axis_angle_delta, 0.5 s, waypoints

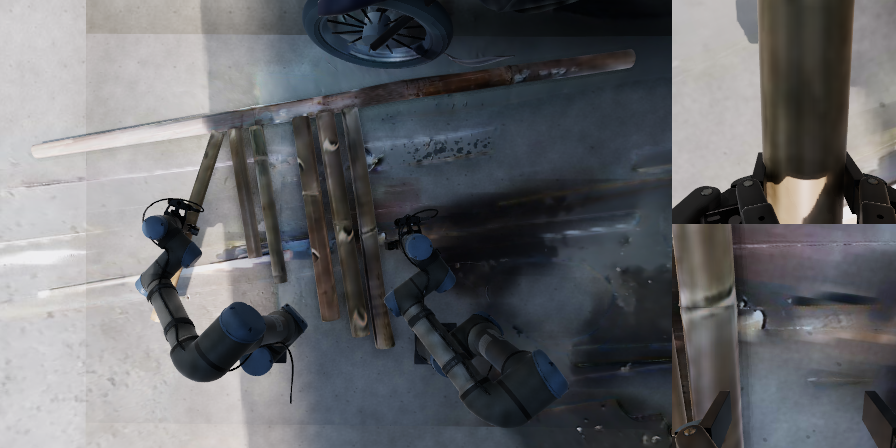R 398 -186 204, 0 0 -100, 14 -99 0, 86. L 450 617 153, 0 0 -100, -30 -95 0, 48. Camera 480 58 1801, -1 0 -100, 1 -100 0

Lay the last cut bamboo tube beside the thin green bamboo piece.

right position: -1.0 -5.2 2.0; rotation: -0.35 -0.93 0.06 0.6; gripper: 8.6
left position: 4.1 -15.0 0.0; rotation: 0.00 0.00 1.00 12.8; gripper: 0.8
